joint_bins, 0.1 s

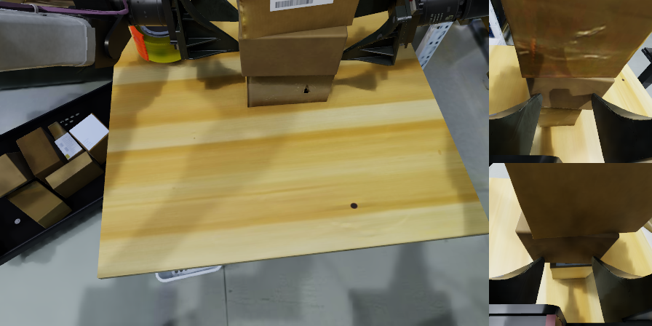R joints 0 131 111 -62 -76 -90, 463 -151 143, 3 97 -23, 99 1 15, 69. L joints -15 130 88 41 76 -5, 464 17 155, -1 -100 -1, -99 1 13, 69. Camera 53 -16 528, 44 3 -90, 2 -100 -3

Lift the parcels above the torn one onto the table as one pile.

129 119 121 131 125 133 201 128 123 124 124 128 131 200
